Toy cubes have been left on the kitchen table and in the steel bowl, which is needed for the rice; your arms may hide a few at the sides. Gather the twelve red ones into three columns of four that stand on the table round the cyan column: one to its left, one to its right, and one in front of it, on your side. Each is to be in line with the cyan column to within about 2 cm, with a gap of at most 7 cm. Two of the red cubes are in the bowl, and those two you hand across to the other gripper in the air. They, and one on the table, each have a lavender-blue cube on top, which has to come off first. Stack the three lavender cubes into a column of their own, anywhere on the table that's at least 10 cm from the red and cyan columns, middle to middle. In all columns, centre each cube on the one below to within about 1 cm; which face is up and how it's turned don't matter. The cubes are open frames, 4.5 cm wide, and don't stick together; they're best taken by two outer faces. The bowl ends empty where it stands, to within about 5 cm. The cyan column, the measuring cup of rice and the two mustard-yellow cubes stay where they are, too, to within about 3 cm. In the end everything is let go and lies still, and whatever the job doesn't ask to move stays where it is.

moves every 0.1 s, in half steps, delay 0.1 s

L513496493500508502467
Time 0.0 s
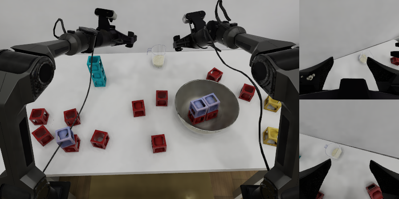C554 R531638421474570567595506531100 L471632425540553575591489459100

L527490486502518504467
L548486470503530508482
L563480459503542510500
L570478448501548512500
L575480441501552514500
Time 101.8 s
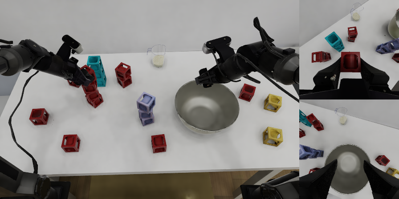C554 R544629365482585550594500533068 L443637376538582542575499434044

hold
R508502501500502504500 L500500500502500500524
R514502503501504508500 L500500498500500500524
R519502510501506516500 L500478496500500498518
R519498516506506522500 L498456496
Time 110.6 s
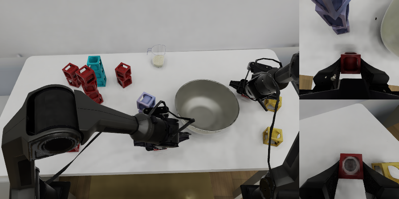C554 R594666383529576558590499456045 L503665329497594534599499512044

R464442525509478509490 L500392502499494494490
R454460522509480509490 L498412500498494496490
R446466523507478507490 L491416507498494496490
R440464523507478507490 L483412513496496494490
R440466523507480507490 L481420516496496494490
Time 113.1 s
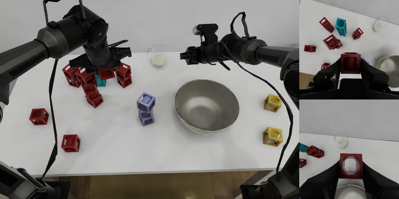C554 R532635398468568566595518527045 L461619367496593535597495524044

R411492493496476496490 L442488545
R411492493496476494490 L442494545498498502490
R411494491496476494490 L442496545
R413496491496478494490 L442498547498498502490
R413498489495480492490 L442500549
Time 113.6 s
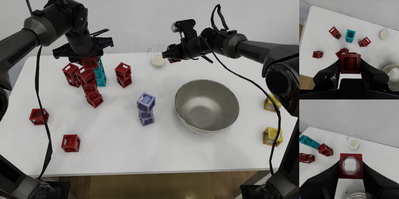C554 R515633399461570559590516541045 L447619377493594534596497527044

R413500489495480492490 L444502547500498500490
R413500487497480490490 L444504547
R415502487499482490490 L444508547500498500490
R414504485499484490490 L444510549
R416504485499484490490 L444514547502500500490
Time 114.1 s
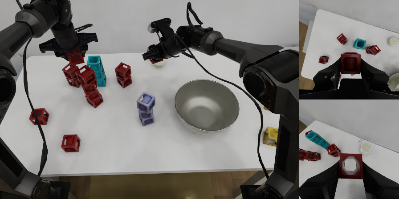C554 R498634399458573554585511552045 L433622385490595531595500530044

R416506485499486490490 L446518547504500498490
R445504487499490492490 L467508535
R450504484499492492490 L473510532506500498490
R452502484501492492490 L476510530
R451502486501492492490 L476512530
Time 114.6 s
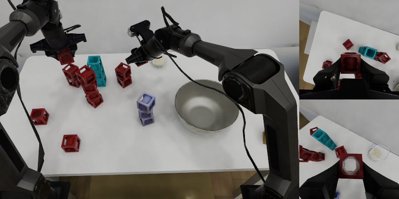C554 R485636398458575551581505559045 L422628391489595529595501532044

R463500487500494496490 L484506523
R469500485500496496490 L490506521
R471500486 L496506520504502498490
R473500488502496496490 L498508518
R475500488 L497508516
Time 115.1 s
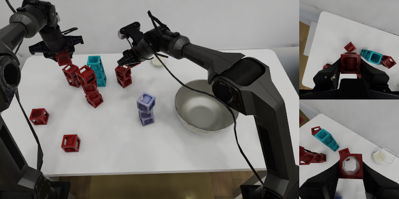C554 R478637398459576551579502561045 L418632394489595529595501532044

R475500486 L500504518
R477498488500496496490 L500502518506500499490
R477498488 L499504516
R481498488 L499504514
R487496487 L499498512
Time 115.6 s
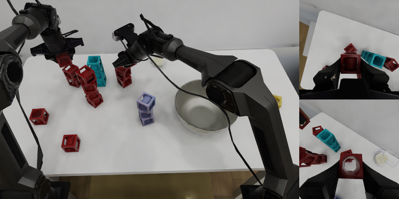C554 R474637397460576551579500562045 L418635396489595529595501532044

R491496489 L501496508
R493496491 L501494506
R493496491 L502492506
R493496491 L501494506
R495496492 L501494506
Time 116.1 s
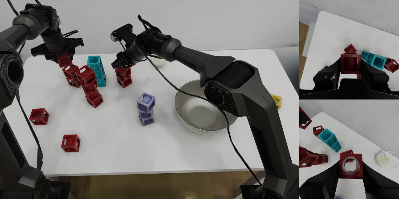C554 R473638396460576551578500562045 L417636396489595530595501532044

R498496496 L502494506
R500496498 L502494504
R500496500 L502494502
R500496500 L502496502
R500496500 L500496502
L500496502
L500496502
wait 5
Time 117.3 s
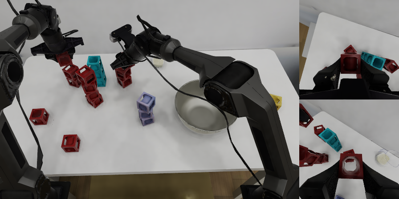C554 R473638396460577550578500563045 L417635397489594531595500532044

R487510511 L497520510
R478520522502498500490 L496536518
R474530526 L494546523
R480542522 L494548521500500498490
R483542515 L496540518
R487534511 L497532514
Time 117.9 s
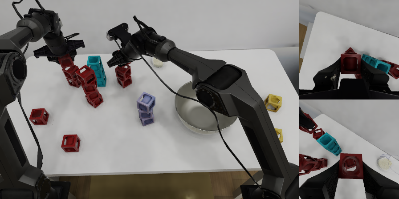C554 R469639400459575551578500562045 L416641401490594532595500533044

R491530507 L499528508
R494530502 L498526504
R496532500 L500526502
R496534500 L500528500
R496534502 L500532498
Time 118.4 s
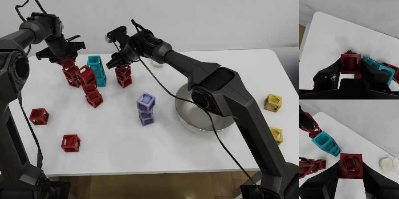C554 R468643402460576551578500562045 L416644403490594533595499532044

R496530502 L500530496
R496526500 L500524496
R498522500 L500518496
R498520500 L499516494
R498518500 L499514494
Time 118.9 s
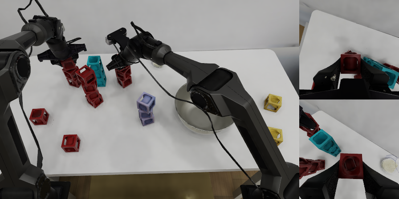C554 R468645402460576551578500562045 L416647403490594533595499532044

R498518500 L499514494
R498516498 L500512496
R500512498 L500508498
R500506500 L500504498
hold
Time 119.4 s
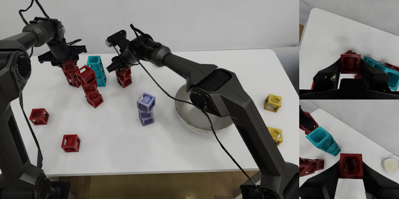C554 R467647402460576550578500563045 L416648402490594531595499532044

hold
hold
hold
R500498500502500502524 L500498500500500500524
R500498500500500500524 L500498500500500500524
R504478496500500500518 L500484500500502500518
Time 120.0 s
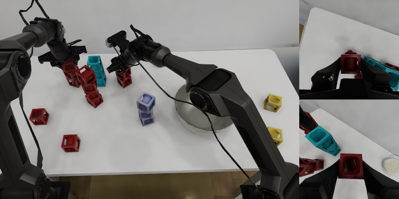C554 R467647402459576550578499563058 L416649402490595531595499532057

R509456491 L500470500
R513424487500492500500 L500444500
R515396487500486500500 L498422498500504498500
R504392476498474502500 L500410496502506496500
R499400468498466502500 L499408494502510496500
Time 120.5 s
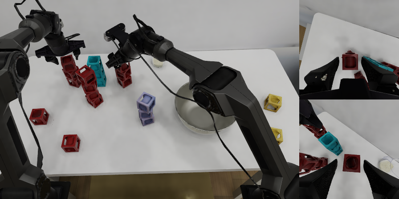C554 R467637400457576548574499568068 L416641403491594532595499530067

R492434449496464502500 L490428481499516494500
R484462433496464502500 L481446467497522492500
R484484423496468502500 L474474458499524492500
R483498419496472502500 L472494454499522494500
R483504419498476502500 L472512452499518494500
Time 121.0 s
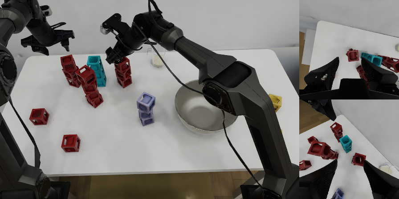C554 R466626390446576535556502583068 L412630399499594534598495519067

R483504419498478504500 L472516458504516496500
R487508421498480504500 L475518462506514498500
R488512423500482504500 L475518462506512498500
R486516425500482504500 L477518462508510497500
R480518425500482504500 L477518462508508497500
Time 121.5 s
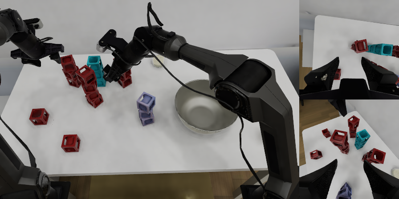C554 R463630373441576525543503590068 L406635389505594534599492509067

R476522428500482504500 L479518462508506499500
R472522430501482506500 L479520462506506499500
R466524433501482506500 L481520459506506501500
R464526435502482506500 L481522459506504501500
R461526437502482504500 L483522459506504501500
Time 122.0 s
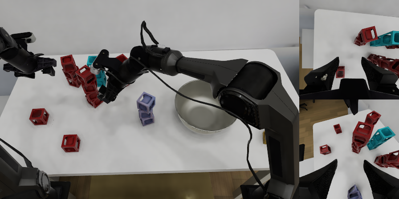C554 R458636359436575517530504595068 L401640380506593536600492504067

R459528439502482504500 L481522459506502501500
R457532441500482504500 L483522459506502501500
R457542443500482502500 L483522459506502503500
R455548444500482502500 L485522459506500503500
R455548444500484502500 L485522459506500503500
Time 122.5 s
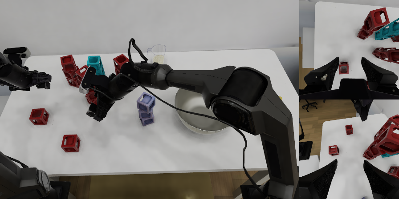C554 R449641347432572510517502599068 L398646371506592538600493502067

R455546444500484502500 L484524457504500504500
R455544444500484502500 L484524457504500506500
R469530462500490502500 L490514473
R471524468500492502500 L490514477
R471522470500492502500 L490514479502498502500
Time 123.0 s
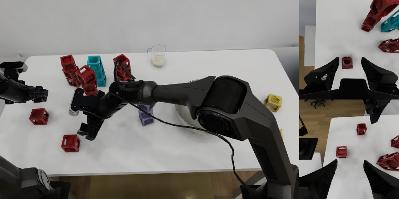C554 R441650336430572503505501600068 L395651362503592540600496501067

R470522472500492502500 L492516477
R480518480500494502500 L495508484
R482514479500494502500 L495506486502498502500
R484512481 L495506488
R485514483498496502500 L497508488
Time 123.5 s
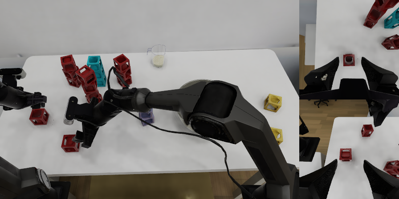C554 R437653332429571501501499600068 L393654358501591540600498502067

R485512483 L497508490502498502500
R487512485498496500500 L497506490
R487510485 L497504490
R487510485500496500500 L497504492
R491510487 L498504494
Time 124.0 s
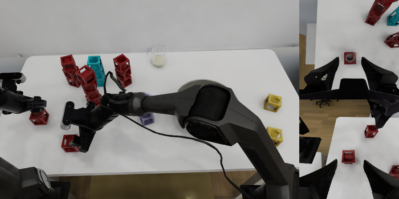C554 R434655329429570499498499600068 L393656356500591541600499502067

R493508493 L498502496
R498506496
hold
hold
hold
